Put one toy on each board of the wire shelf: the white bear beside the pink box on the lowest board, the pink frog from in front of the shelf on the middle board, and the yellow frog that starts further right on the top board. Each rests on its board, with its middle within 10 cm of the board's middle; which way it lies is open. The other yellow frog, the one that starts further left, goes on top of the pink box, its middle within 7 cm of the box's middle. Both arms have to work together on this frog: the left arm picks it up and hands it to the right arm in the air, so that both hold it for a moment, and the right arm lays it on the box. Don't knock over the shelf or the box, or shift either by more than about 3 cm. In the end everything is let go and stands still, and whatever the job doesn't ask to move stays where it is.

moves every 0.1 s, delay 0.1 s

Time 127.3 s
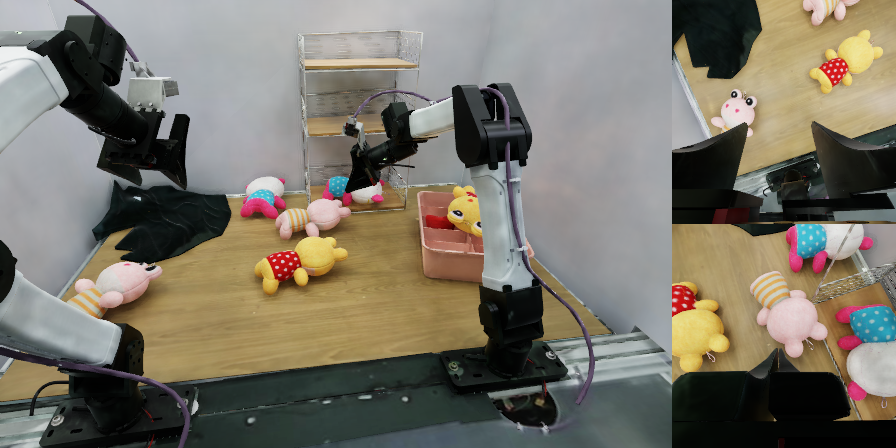C529 R504596468416552518520497598000 L424560398512571569598501482082

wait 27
R503503502500501501500
R505506503500501502500
R513513506501502506538
R520519509501503508538
R520520507499503508532
R517517509500502508522
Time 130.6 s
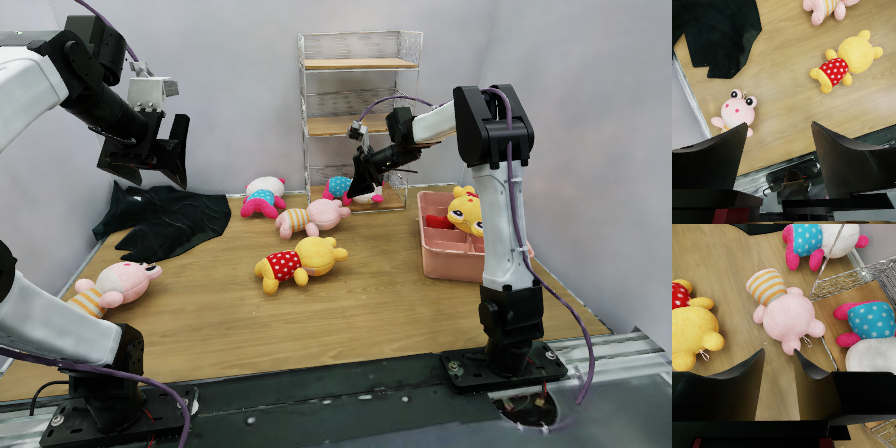C529 R508600470415549521523497597037 L424560398512571569598501482082

R511514508501501508520
R508519505500500508514
R509523503498500507500
R509523503497500506500
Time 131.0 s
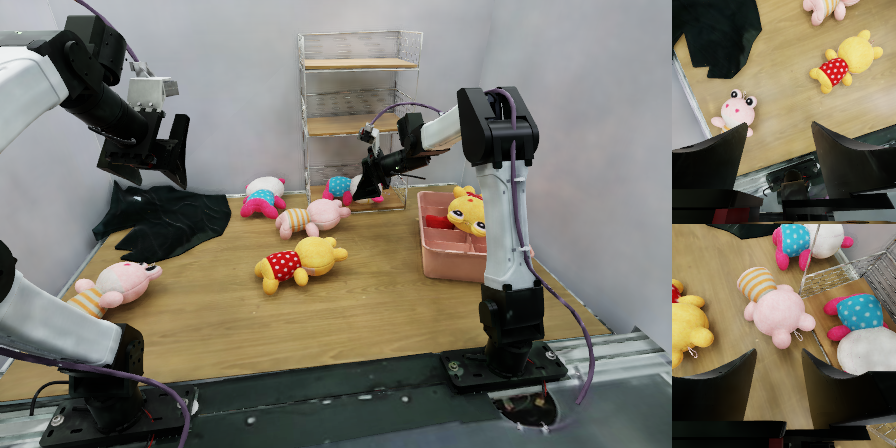C529 R511600472413542524524494597057 L424560398512571569598501482082

R508524503497500506500
R505528501495500505500
R502533499494500505500
R501536499494500504500
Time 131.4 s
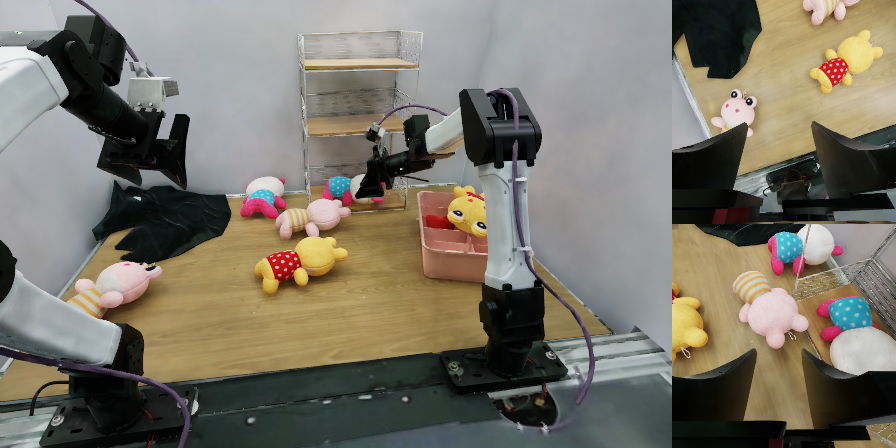C529 R512600474411537526525492597057 L424560398512571569598501482082

R501535498493500503500
R502531498493500502500
R503528497494500502500
R503526497494500502500
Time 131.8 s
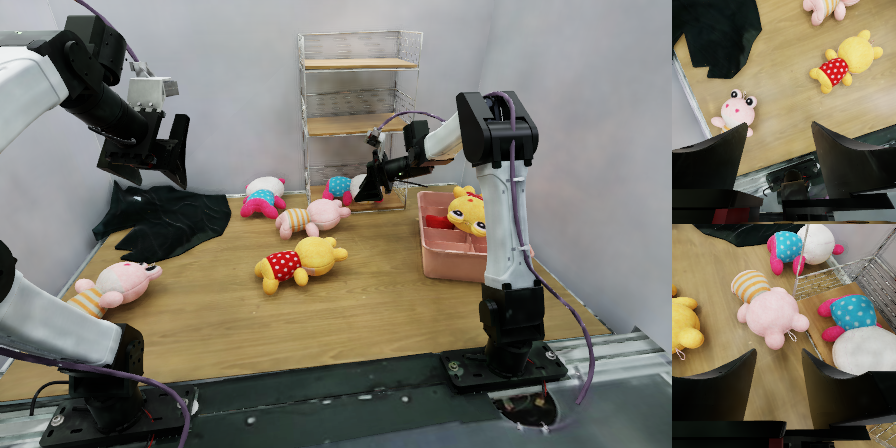C529 R512602475410536526525493597057 L424560398512571569598501482082

R503527496493500501500
R504527496493500501500
R504527496493500501500
R504527496493500501500
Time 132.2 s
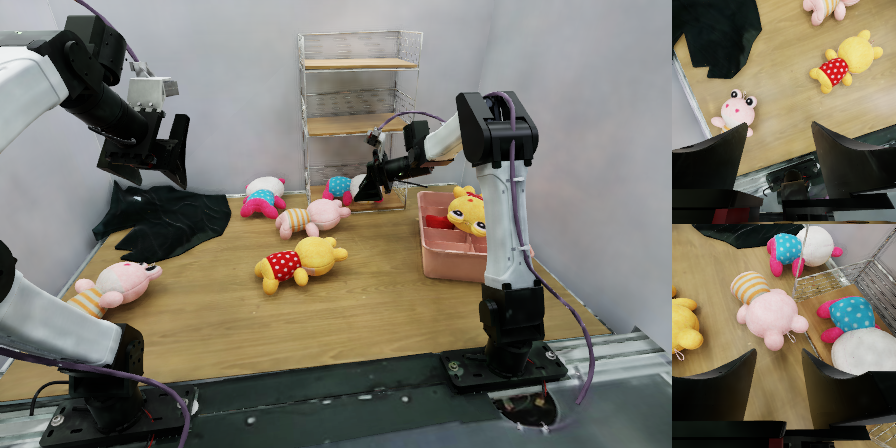C529 R512602475410535526525492596057 L424560398512571569598501482082

R504527496493500501500
R504528495492500500500
R504528495492501500500
R504528495492501500500
R504528495492501500500
R504528495492500500500
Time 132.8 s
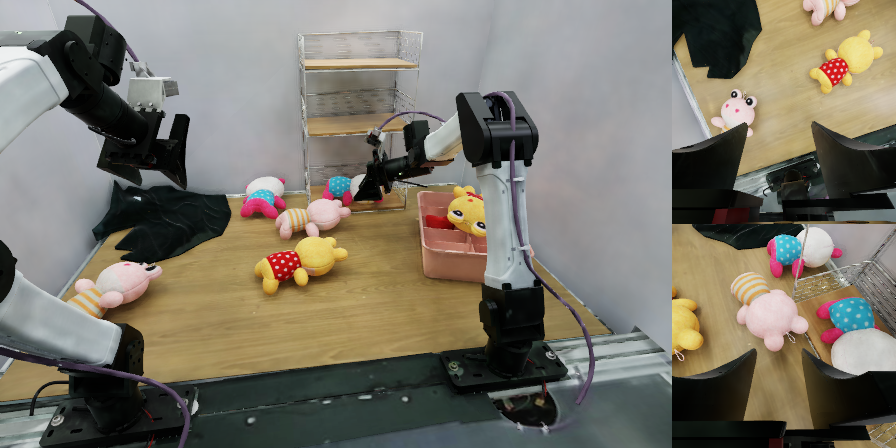C529 R511601475410535526525492596057 L424560398512571569598501482082

R504528496493500500500
R504526496493500500500
R504521496494500500500
R504518496495500501500
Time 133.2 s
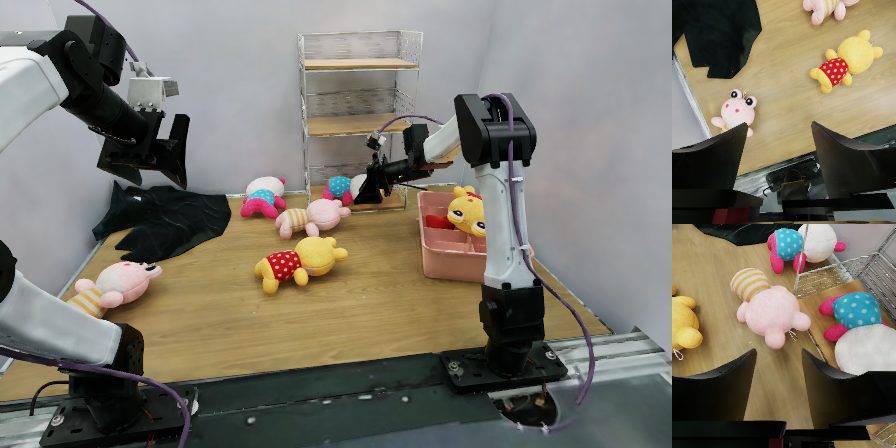C529 R512604475410536526525494597057 L424560398512571569598501482082

R503518496495500501500
R503518496495500501500
R503517497495500500500
R503516497496500500500
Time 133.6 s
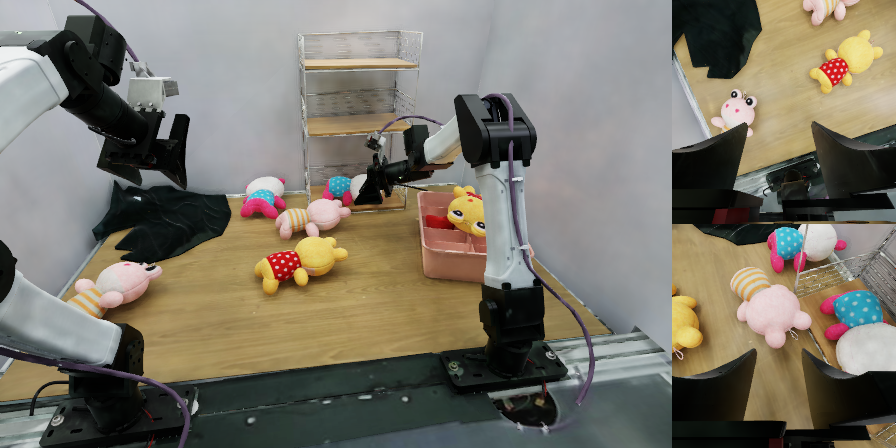C529 R512604474410536526525495597057 L424560398512571569598501482082

R503516497496500500500
R503516497496500500500
R503516497496500500500
R503516497496500500500
R503515497496500500500
R502512498497500500500
R501506499
hold
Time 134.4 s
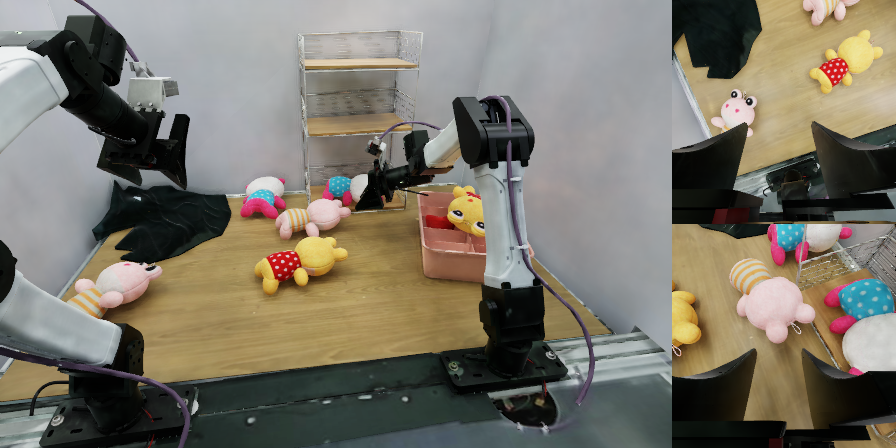C529 R513609474410537525526498597057 L424560398512571569598501482082

hold
hold
R496505500
R493510500
R486519501499500500500
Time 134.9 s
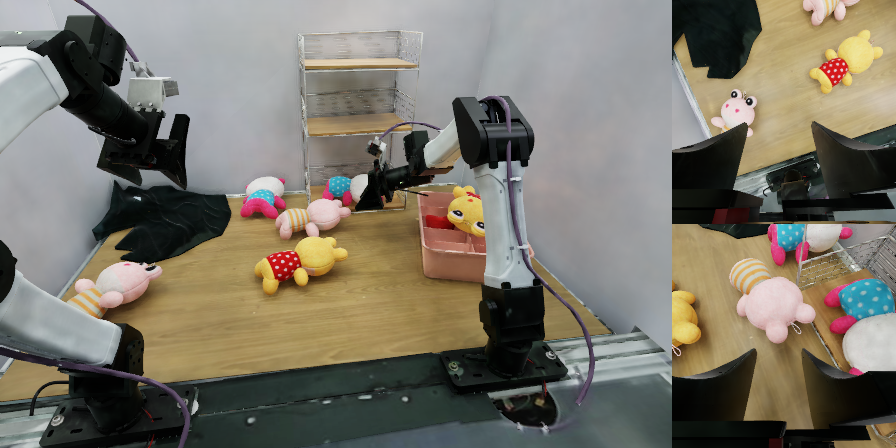C529 R513609474410536525526497597057 L424560398512571569598501482082

R481524501
R479524502
R477519502
R479513504
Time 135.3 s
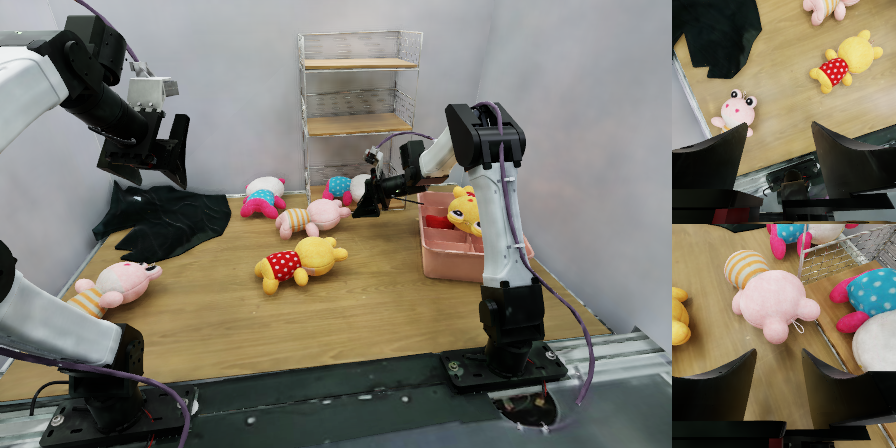C529 R510615474410536524525500597057 L424560398512571569598501482082

R482508506
R485506507
R487505507
R489502507
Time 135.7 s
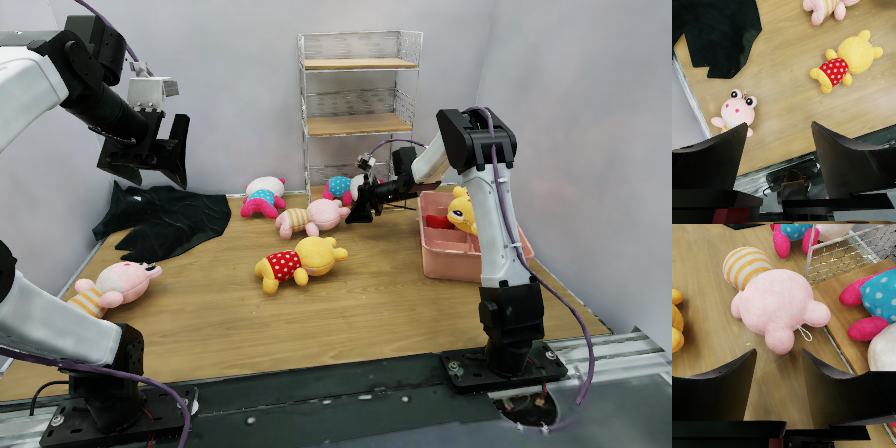C529 R506619474410536523525501597057 L424560398512571569598501482082

R488501507
R488501508
R486501508
R488500508
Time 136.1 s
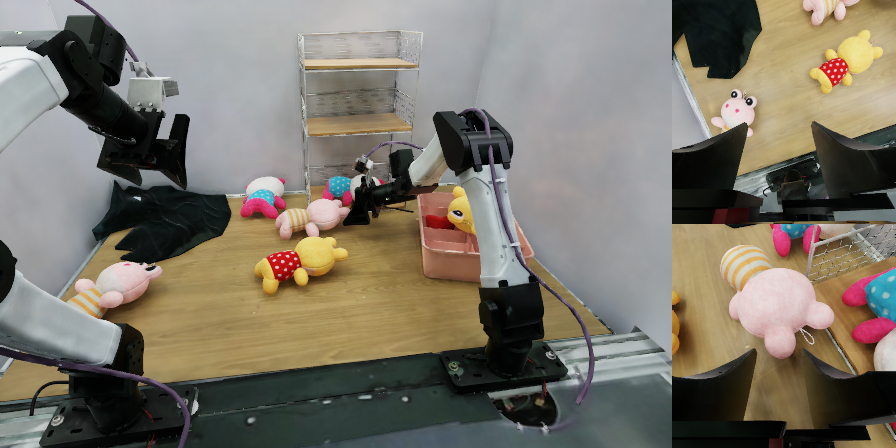C529 R504621474410536523525502597057 L424560398512571569598501482082

R490497509
R492493510503502499500
R493492510503502499500
R493492510503502499500
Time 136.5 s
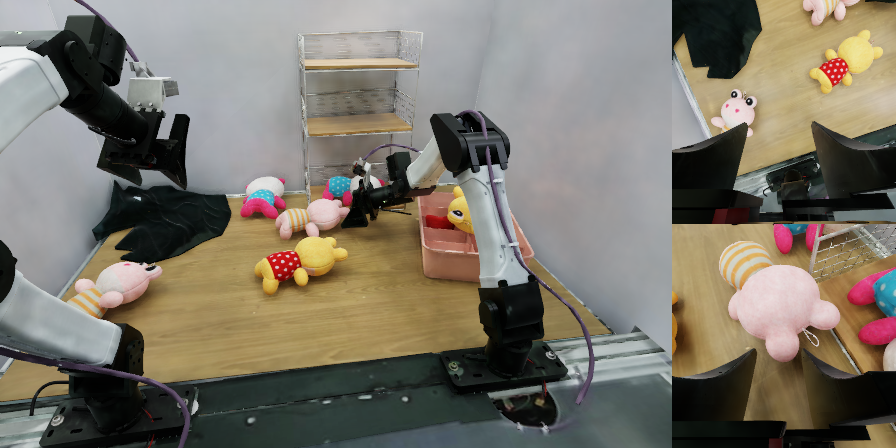C529 R503622474410537522525503597057 L424560398512571569598501482082

R493493509503501499500
R493493509503501499500
R493494509503501499500
R493494508503501499500
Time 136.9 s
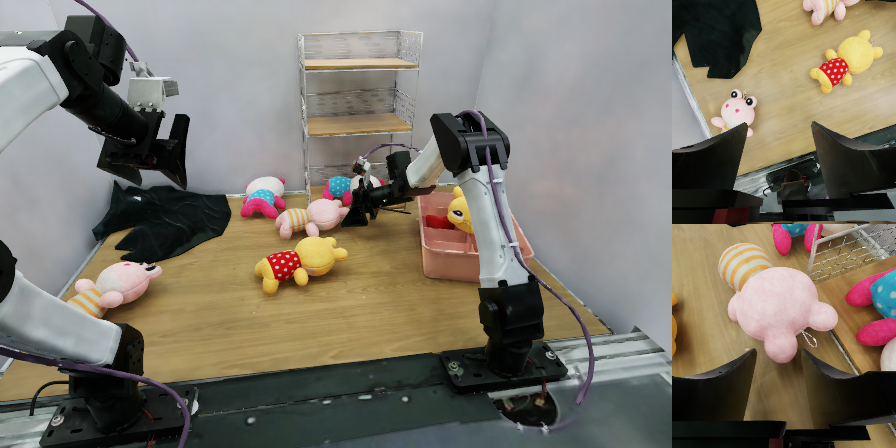C529 R503622474410537523525502597057 L424560398512571569598501482082

R494495507503501499500
R493494507503501499500
R493494507503501499500
R494494507503501499500
R493494507503501499500
R493494507503501499500
R493494507503501499500
R494494507503501499500
R493494507503501499500
R494495507503501499500
R495496506502501499500
R495496506
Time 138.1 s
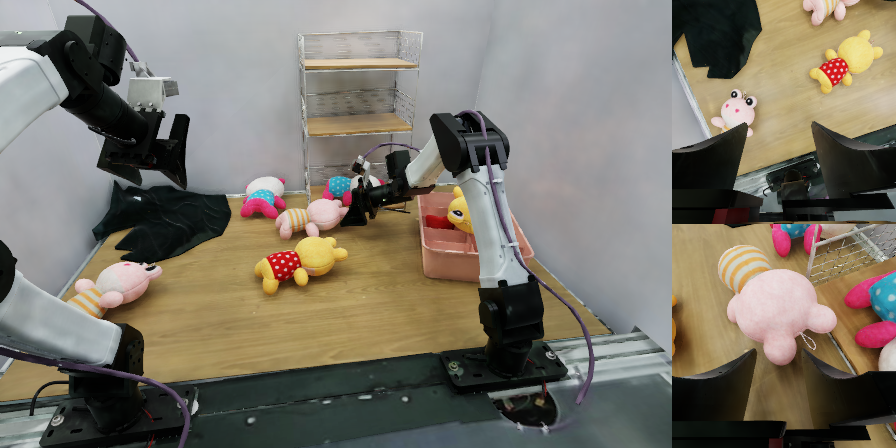C529 R503621475410536523525502597057 L424560398512571569598501482082

R495496506
R495496506
R495496506
R496497504
R497498503
R498499502
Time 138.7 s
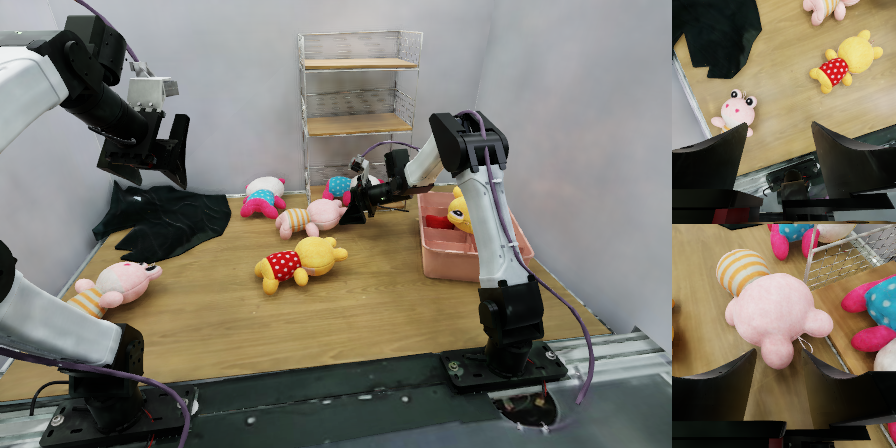C529 R502621476410536524526501597057 L424560398512571569598501482082

R498499502
R496495502
R495490501
R495490501
R495491501
R497491502
R498491502
R498491502
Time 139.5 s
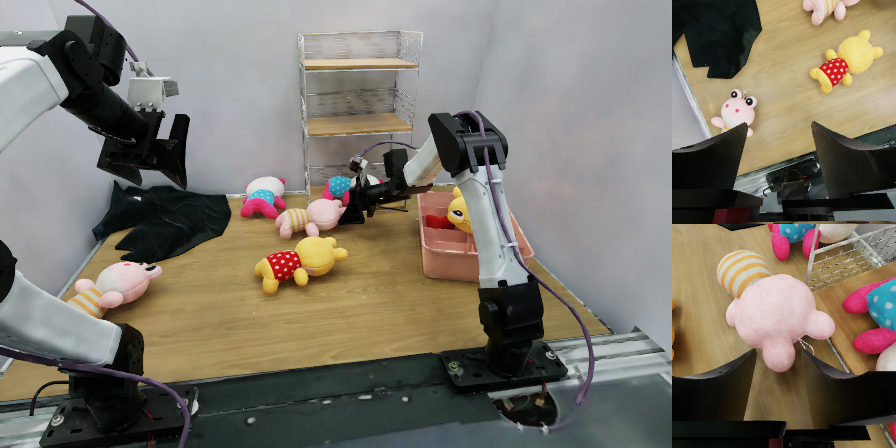C529 R501621475410537523525501597057 L424560398512571569598501482082

R498491502
R498491502
R498491501
R498492500
R499493500
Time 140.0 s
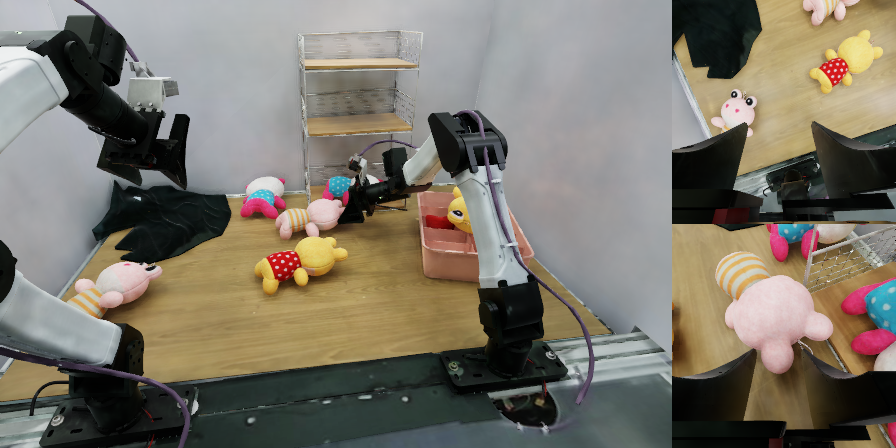C529 R501620476410537524526501597057 L424560398512571569598501482082

R500492501
R500492501
R500492501
R500492501
R500492501
R500492501
R500492501
R500492501
R500492501
R500492501
R500492501
R500492501
R500493501
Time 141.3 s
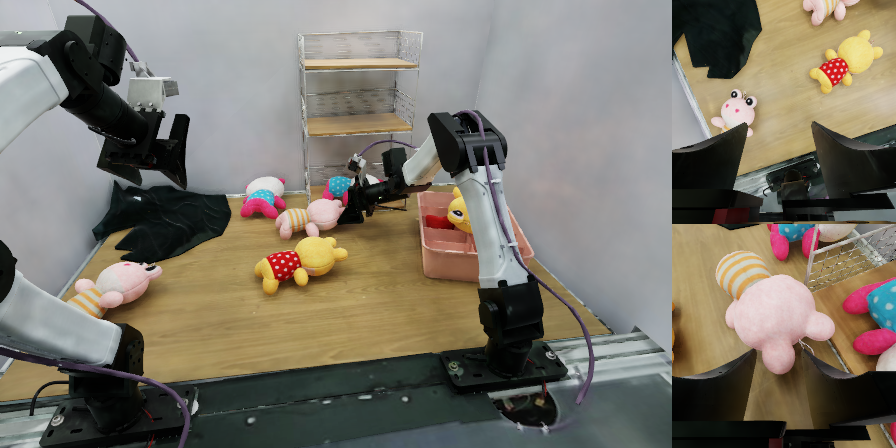C529 R501620476410538524526501597057 L424560398512571569598501482082

R500494501
R500497500
hold
hold
